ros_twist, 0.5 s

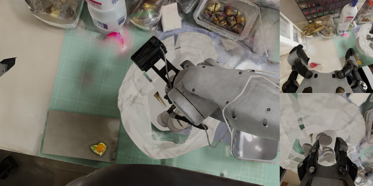R 400 -29 45, 26 13 -96, 81 -57 14, 51. L 360 351 233, 80 -20 -56, -25 -97 0, 120. Camera 184 22 1030, 17 3 -98, 19 -98 0

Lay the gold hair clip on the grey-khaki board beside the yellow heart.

right_twist: {linear: {x: -0.049, y: 0.006, z: 0.099}, angular: {x: 0.10, y: 0.09, z: -0.18}}
right_gripper: {position: 0.057}
left_twist: {linear: {x: 0.000, y: 0.000, z: 0.000}, angular: {x: 0.00, y: 0.00, z: 0.00}}
left_gripper: {position: 0.120}
